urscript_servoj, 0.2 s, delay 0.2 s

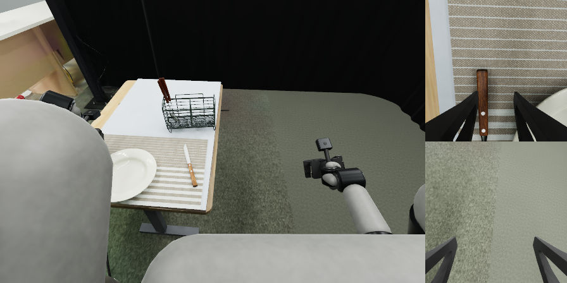R joints 15 24 9 -108 5 40 -8, 536 -357 -51, 73 -13 -67, 1 -98 20, 89. L joints -31 48 -13 -66 22 63 -38, 535 487 45, 27 -6 -96, -7 -100 4, 41. Torso joints 510. Base. Camera 63 61 568, 70 1 -72, 0 -100 0
servoj([0.2565, 0.4250, 0.1658, -1.8763, 0.0815, 0.7053, -0.1316]) # right
rq_move(3) # right
servoj([-0.5447, 0.8356, -0.2331, -1.1549, 0.3762, 1.0909, -0.6573]) # left
rq_move(140) # left
set_torso([0.510])
set_base([0.000, 0.000, 0.0000])

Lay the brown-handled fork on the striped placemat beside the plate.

servoj([-0.2372, 1.3029, 0.0216, -1.6779, 0.9320, 1.2289, -0.4395]) # left
rq_move(98) # left
set_base([0.000, 0.000, -0.0011])
